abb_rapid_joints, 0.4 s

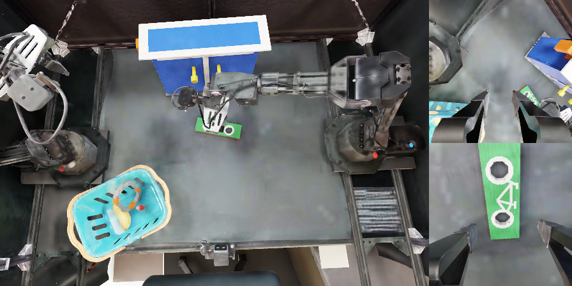R joints -11 26 -8 1 73 3, 86 -9 85, -2 -1 -100, 97 -26 -2, 63. L joints 36 -44 16 3 103 83, 106 347 340, 17 -20 -96, 64 -72 27, 27. Camera -182 14 814, 25 -1 -97, -5 -100 -1
T_ROB_R: MoveAbsJ [-10.9,25.7,-8.4,0.8,72.6,3.0], vmax, fine, tool0;
T_ROB_R: g_MoveTo 63.3;
T_ROB_L: MoveAbsJ [35.7,-44.1,15.6,2.5,102.9,83.1], vmax, fine, tool0;
T_ROB_L: g_MoveTo 26.8;

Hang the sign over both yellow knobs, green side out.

T_ROB_R: MoveAbsJ [-10.1,28.6,-12.6,-0.2,73.1,2.7], vmax, fine, tool0;
T_ROB_R: g_MoveTo 64.2;
T_ROB_L: g_MoveTo 27.0;
